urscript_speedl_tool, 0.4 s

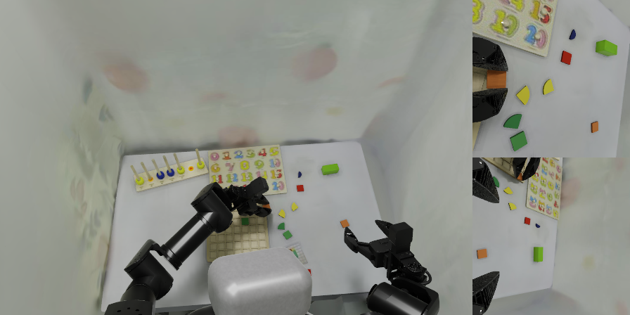R 366 1043 364, -20 57 80, 97 2 23, 92. L 104 1248 501, 63 75 18, 27 0 -96, 23. Camera 1287, -1 87 50, 100 1 0

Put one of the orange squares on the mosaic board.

speedl(in_tool([0.000, 0.000, 0.000, 0.00, 0.00, 0.00]), a=5) # right
rq_move(0) # right
speedl(in_tool([-0.205, 0.019, -0.183, -0.27, -0.03, 0.32]), a=5) # left
rq_move(220) # left
